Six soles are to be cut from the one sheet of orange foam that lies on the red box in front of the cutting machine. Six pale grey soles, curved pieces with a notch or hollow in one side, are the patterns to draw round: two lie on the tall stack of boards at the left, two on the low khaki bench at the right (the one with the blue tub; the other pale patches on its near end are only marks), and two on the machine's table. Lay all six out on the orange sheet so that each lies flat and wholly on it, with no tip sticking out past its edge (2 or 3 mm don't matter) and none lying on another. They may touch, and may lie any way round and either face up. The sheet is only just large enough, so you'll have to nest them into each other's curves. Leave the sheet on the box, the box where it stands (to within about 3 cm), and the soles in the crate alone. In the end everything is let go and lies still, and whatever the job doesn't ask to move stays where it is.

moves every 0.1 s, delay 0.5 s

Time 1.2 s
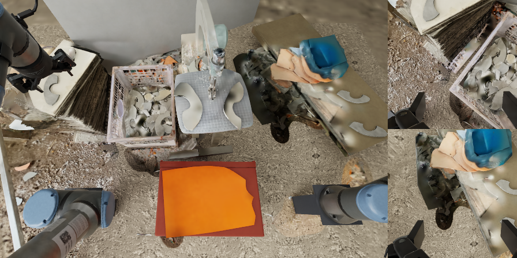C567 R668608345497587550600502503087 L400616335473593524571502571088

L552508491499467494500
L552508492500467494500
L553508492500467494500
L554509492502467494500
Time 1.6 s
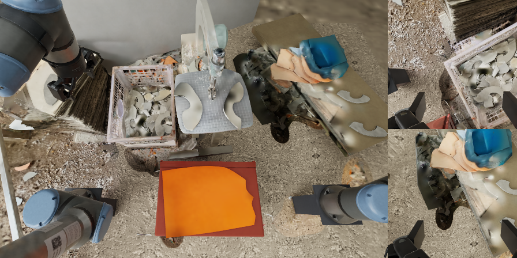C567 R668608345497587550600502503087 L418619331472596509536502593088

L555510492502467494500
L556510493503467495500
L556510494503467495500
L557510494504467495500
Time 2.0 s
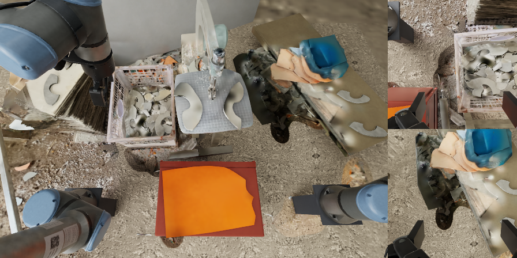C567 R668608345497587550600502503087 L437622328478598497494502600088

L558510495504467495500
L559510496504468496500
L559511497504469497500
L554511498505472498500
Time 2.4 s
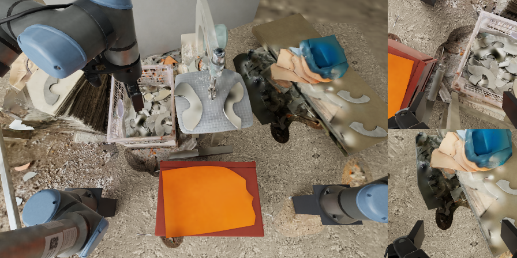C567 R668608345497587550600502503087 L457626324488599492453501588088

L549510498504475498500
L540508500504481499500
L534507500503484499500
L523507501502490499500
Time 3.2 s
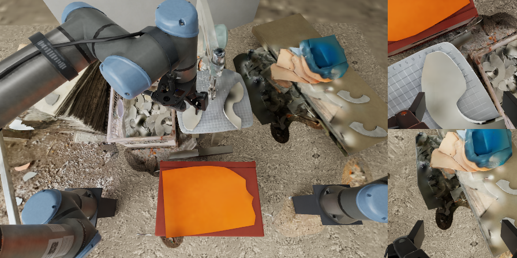C567 R668608345497587550600502503087 L495633321499600499407500536088

hold
hold
hold
hold
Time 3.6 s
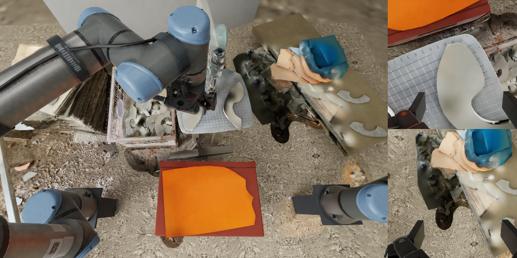C567 R668608345497587550600502503087 L500635322501600500404500529088

L500503497
L500506494
L499512493500501501500
L499514494
L500515497
L500512498
L501507499
L500505499
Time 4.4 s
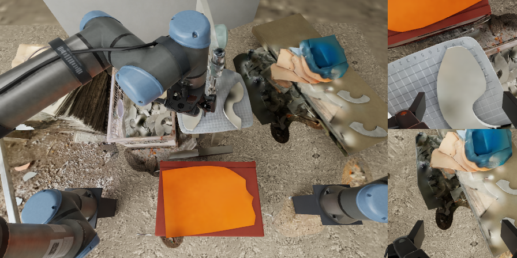C567 R668608345497587550600502503087 L500637320500600500404500529088

L501502500500500500460
L500501500500500500460
L500500500500500500460
L500499500500500500460
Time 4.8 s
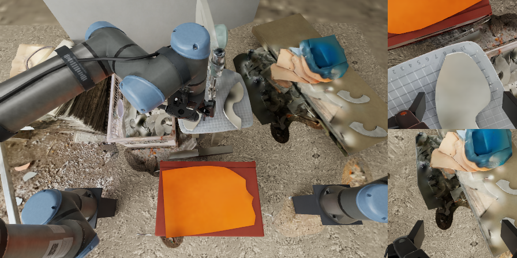C567 R668608345497587550600502503087 L500642319499600500405499530088

L500500500500500500460
L500500500500500500460
L500500500500500500460
hold
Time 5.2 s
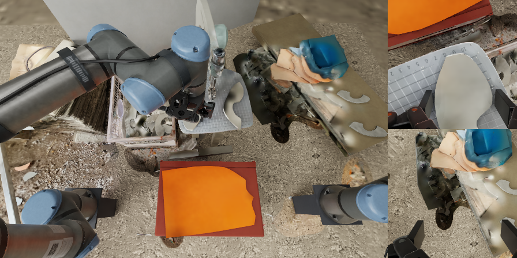C567 R668608345497587550600502503087 L500643319499600500405499530067

R503504502499498500500 L500496500
R506508504499497500500 L500492500
R512517509498494500500 L500484499
R516523511497492500500 L500480498
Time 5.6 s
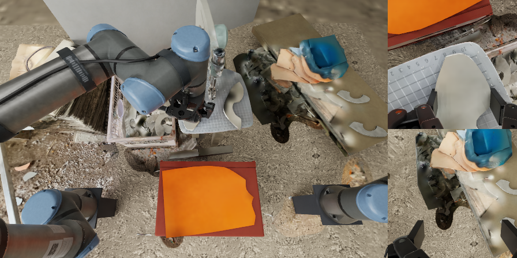C567 R668608345497587550600502503087 L500643319499600500405499530061

R523532516495489499461 L501477488500496499490
R526536518495487499461 L501477479500494499490
R533545523494483498462 L502484464500489500490
R537551525493481498479 L502490457500487500490
R540556527492480497495 L503497450500485500490
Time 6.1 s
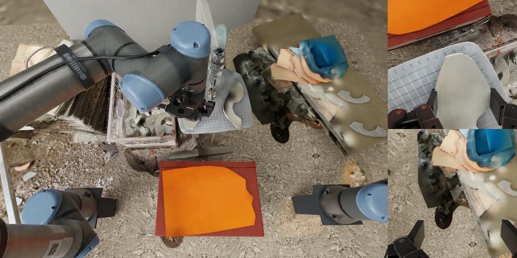C567 R671612347494587548600502508087 L500640319499600500405499530061

R540555528493480497500 L503497449500485500490
R541555528493479496500 L505499448500485500490
R541555528494479496500 L505499448500484500490
R542555528494479495500 L505503449500483500490
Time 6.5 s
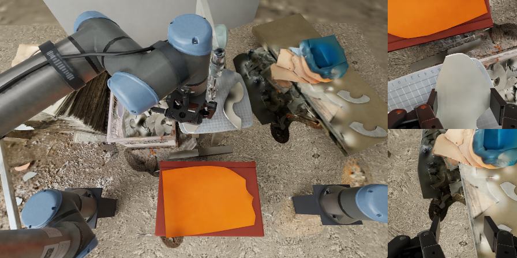C567 R681626354488591540597502526051 L500633311500600500402500521061

R542555528494479495500 L506505449500482500490
R542556528494479494500 L505514452500480500490
R542556528494479494500 L505519455500478500490
R542556528495479494500 L504530465500477500490
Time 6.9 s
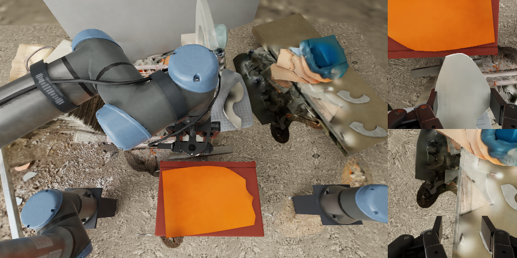C567 R696646364483595528587501550048 L501632292499600500400499501061

R542555528496479494500 L504535474500477500490
R542556528496479493500 L503544488500478499490
R542556528496479493500 L502548496500478500490
R542557528497479492500 L501551506500481500490
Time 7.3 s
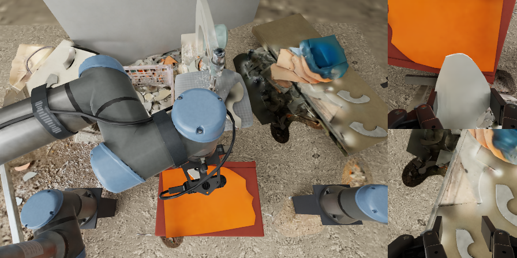C567 R712666374483597515570501571048 L503635274499600500403499477061

R542557528498480493500 L500550511500483500490
R536558524498482493500 L500549512500489500490
R532560521498485494500 L499548508500492500490
R521557514499489496500 L500542504500496500490
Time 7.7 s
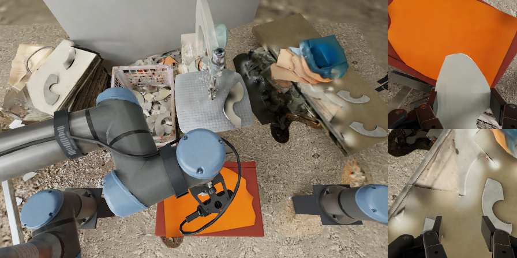C567 R727687384488599506549501587048 L504649266500600500413500450061

R516553510500493498500 L499538502
R508543505500496499500 L500530501
R505536502 L499526501
R502524501 L500517500
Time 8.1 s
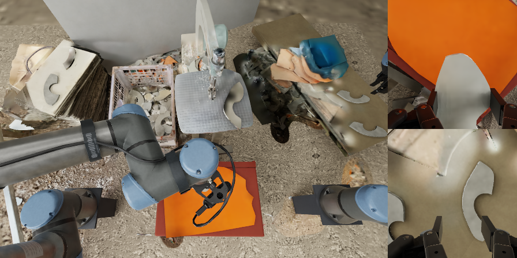C567 R741708393497600501526500597048 L504667269500600500424500435061

R501518500 L500513500
R500510499 L500506500
R500505500 L500503500
R500501499
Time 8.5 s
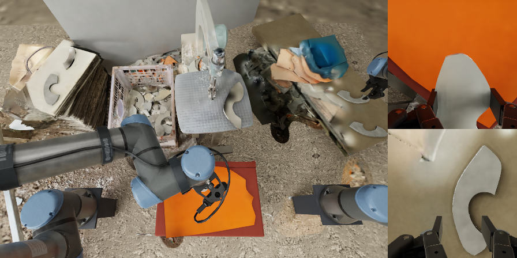C567 R746726397500600500517500598048 L504680270500600500426500433061

hold
hold
R501502500 L500505499
R501504500 L500509499
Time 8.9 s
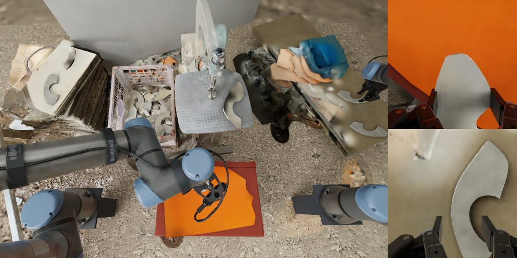C567 R747731397500600500517500599048 L504684270500600500426500433061

R501506500 L500515499
R501507501 L501518499
R501509500 L501524498
R501510501 L501527497
R501510500 L501529497
R501511500 L501528498
R501509500 L501526499
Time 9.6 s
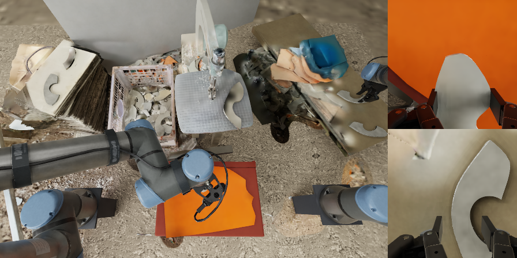C567 R747733397500600500517500599048 L504687270500600500426500433061

R500509499 L500523499
R500507500 L500518499
R500506499 L500514499
R500504500 L500508499
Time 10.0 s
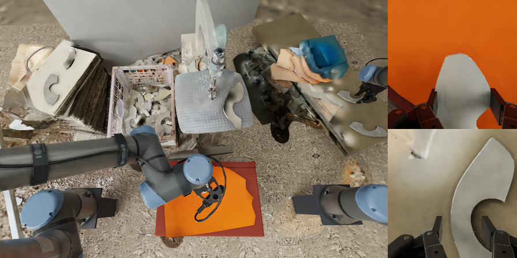C567 R747736397500600500517500599048 L504697270500600500426500433061

R500502500 L500505499
R500502500499500499460 L500502499500501500514
R500501500499500499460 L500502499500501500511
R500501500500500500460 L500501499500501501511
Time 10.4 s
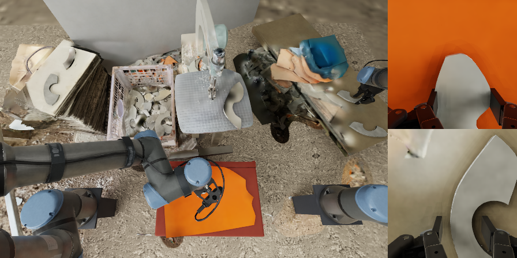C567 R747739397500600500517500599048 L505705269500600500426500433061

R500501500500500500470 L500501499500500501509
R500501500500500500476
R500501499499500500476
R500501500500500500476
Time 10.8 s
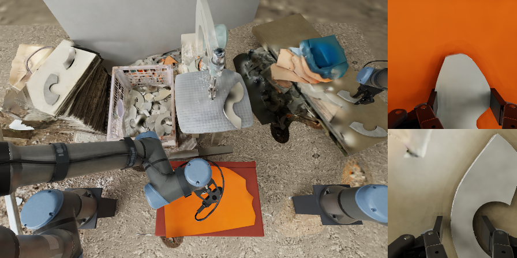C567 R747739397500600500517500599038 L505706269500600500426500433062

hold
hold
hold
hold
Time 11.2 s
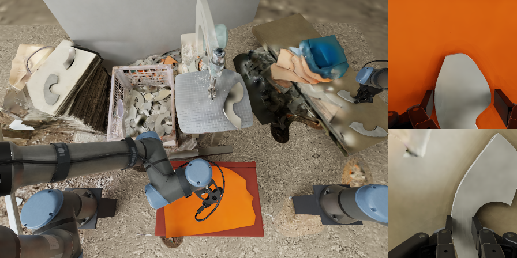C567 R747739397500600500517500599024 L505706269499600500426499433072

R500495500 L500496500
R500489500 L500492500
R499478500 L500482500
R499468501 L501476501
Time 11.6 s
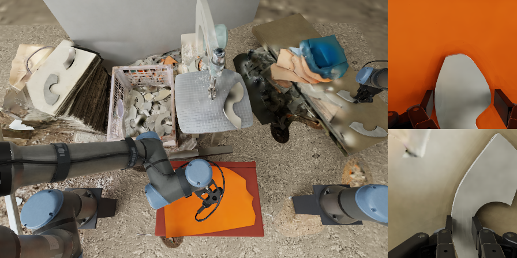C567 R747740397500600500517500599024 L505706269499600500426499433072

R494458498 L499467502500500499478
R489452495 L496462504500500499478
R473451487 L484458511500501499478
R461453481501502500490 L476459518500502500491
R447462473 L463471526
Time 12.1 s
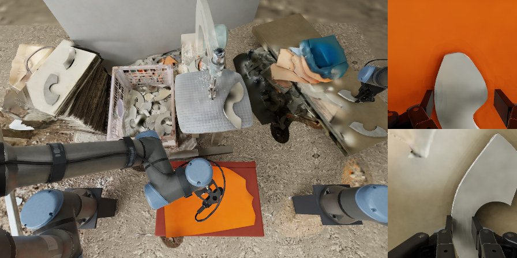C567 R747736397500600499517501599024 L504703269499600500426499433072

R443469471500503500490 L457483529500503500500
R439475469 L451492532
R439475470501503500490 L452493532500503499500
R439475469 L452495532500503500500
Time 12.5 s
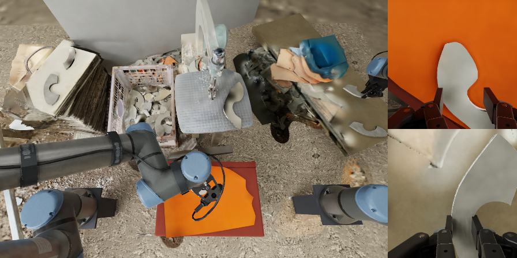C567 R741720394500600499517501598024 L501690271499600500425499434050

R439475469501503500490 L452495532500504500500
R439475469 L451495532500503500500
R438476468500503500490 L451494532500503500500
R438476468 L451494531
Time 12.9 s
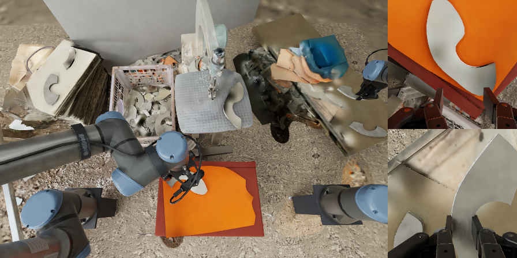C567 R720709383500600499520501598024 L486683282499600500423499436049

R438476468501503500490 L451495530500503500500
R439476468501503500490 L450495530500503500500
R439477467501503500490 L451495530500504500500
R440479465 L451495531500503500500
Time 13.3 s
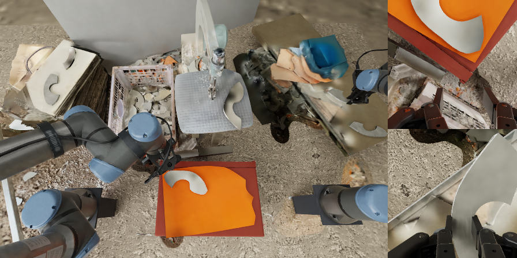C567 R697701371500600499523501597024 L468682294499600499420499439049

R440480464500502500490 L450495531500503500500
R440481463 L450495530500503500500
R440481463500503501490 L450495529501503500500
R440483462 L450496529501503500500
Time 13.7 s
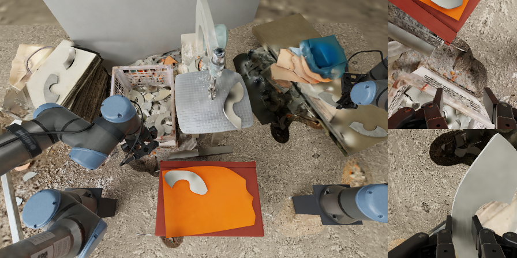C567 R674693360501600499527500596024 L450680306499600499418499443049

R441483461501502501490 L450496529500503500500
R441485459501502500490 L450495530500503500500
R442485458 L450494530500503500500
R442487458500502500490 L450495530500503500500
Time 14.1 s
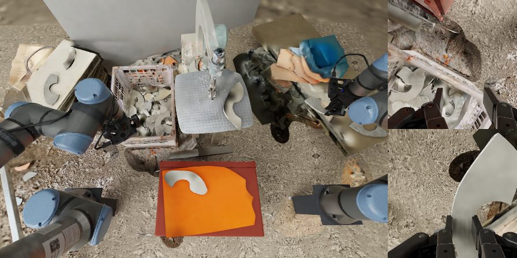C567 R652686347501600499529501596024 L433678317499600499416499446049

R443488457 L450495530500503500500
R443489456500502500490 L450495530500503500500
R444489455 L450495530500503500500
R444490454500502500490 L449496529500503500500
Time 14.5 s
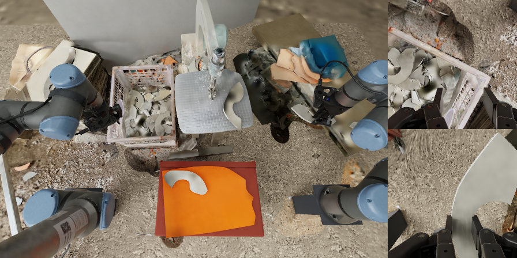C567 R630680332500600500532500595024 L415676328499600500414499449049

R444491454 L449496529501503500500
R445493453500502501490 L449495529501503500500
R445494452 L449495530500503500500
R446495450500502501490 L449495529500503500500
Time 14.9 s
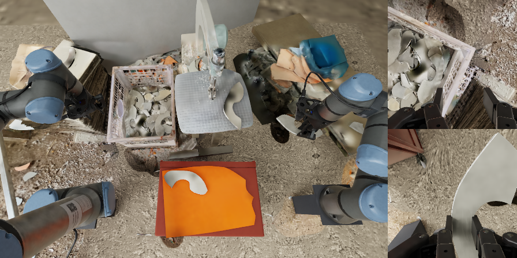C567 R609676317501600500534500594024 L397675339500600499412499453049

R446495450 L449496528500503500500
R447497449 L449495528500503500500
R448498449500501500490 L449495529500503500500
R449500447 L449496528500503500500
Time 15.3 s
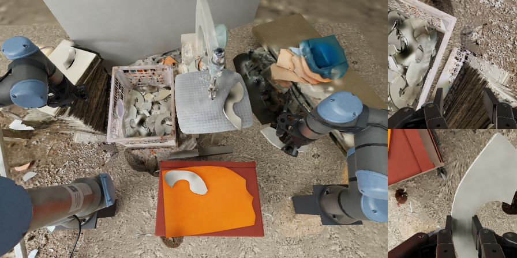C567 R589674300501600500535500594024 L378673350500600500410499456049

R449500447 L449496528500503500500
R450501446500501501490 L449496528500503500500
R450502446 L449496528500503500500
R452503445 L448498527500503500500
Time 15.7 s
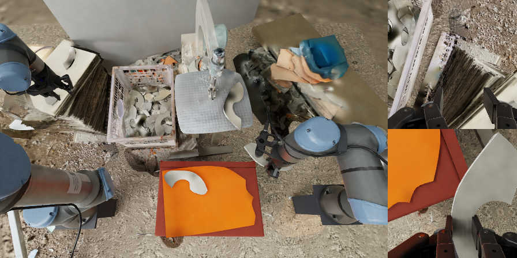C567 R569673282501600500537500593024 L360672361500600500409499459049

R452504445 L448498527500503500500
R456512447500501500490 L452509525
R458520450 L456518523500502500500
R470531463 L469530516
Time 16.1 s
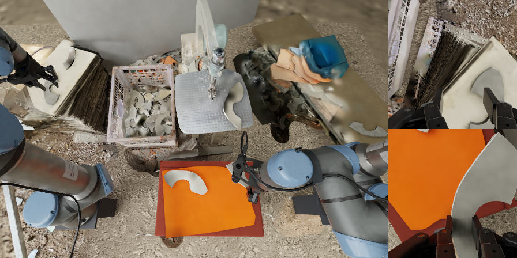C567 R550673263501600500538500593024 L342670372500600500407500463049

R478536474 L479532511500502500500
R490536488 L491531505
R494532493 L494527502
R499523498 L498519500
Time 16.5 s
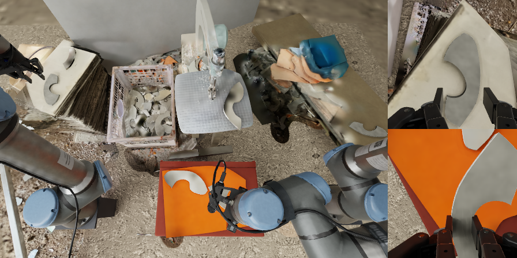C567 R533677244501600500539500592024 L324672382500600499406500466049

R499516498 L499514500
R500507499 L499507500
R500503499 L499503500
R500500500 L500500499
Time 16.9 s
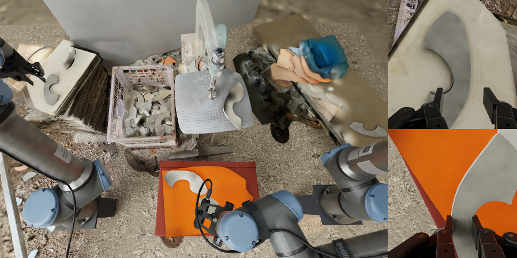C567 R526689235501600500539500592024 L317683386500600499405500468049

L500500499
hold
hold
hold
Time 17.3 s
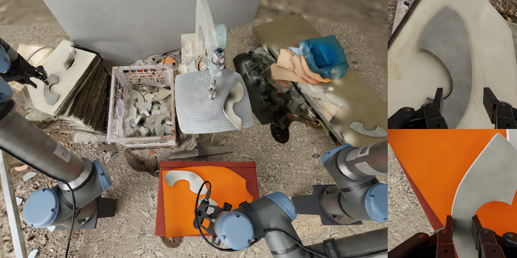C567 R525695235501600500539500592024 L317687386500600499405500468049

R499502500 L499502499
R498506501 L500505499
R497512502 L500510498
R497515503 L501513498
R498517502500501500490 L501515498
R499517501 L501515499
R500515501 L500513500
R500512501 L500511500
R501507501 L500507500
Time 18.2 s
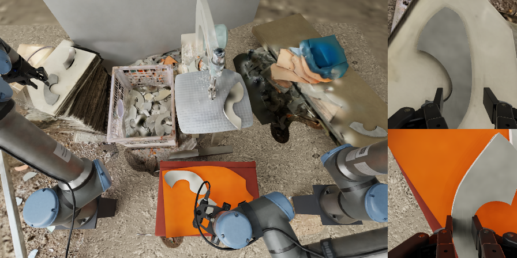C567 R525698235500600500539500592024 L317689385500600500405500468049

R501505500 L500505499
R500502500500500500514 L500503499501500500460
R500501500500500500512 L500503499501500500460
R500501500500500500512 L501502500500500500460
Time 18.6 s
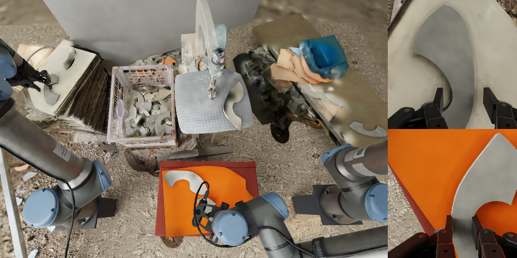C567 R524703235500600500540500592024 L317694385500600500405500468049

L500500501500500500464
L500500500500500500476
L500501500500500500476
L501501500500500500476
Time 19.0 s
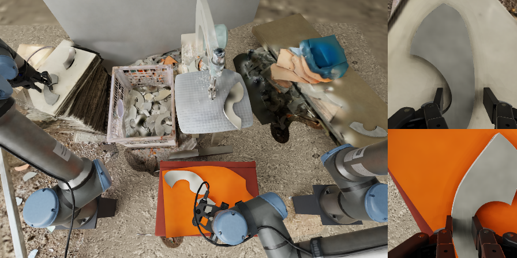C567 R524705235500600500540500592027 L317695385500600500405500468042

hold
hold
hold
hold
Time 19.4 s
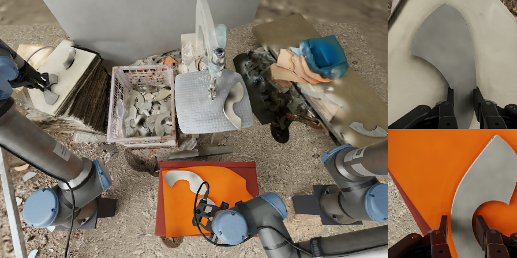C567 R524705235500600500540500592036 L317695385500600500405500468024

R500494500 L500496500
R500489500 L500492500
R500477500 L500482500
R499469500 L500475500
R502457503500500501515 L503465498
R505451506500500501515 L506461497
R519452521500499501513 L519459490500501500490
R530457533 L530462484500502500490
